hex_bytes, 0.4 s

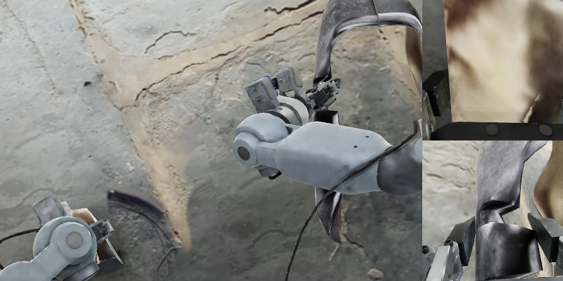R 237 1297 523, 52 61 59, 72 -69 9, 57. L -254 1329 203, -10 98 17, 85 0 53, 89. Camera 1428, 0 95 30, 100 0 0

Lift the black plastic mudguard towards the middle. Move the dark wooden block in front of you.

8248497A98097F4803D63722A007E178F7FAA6E892
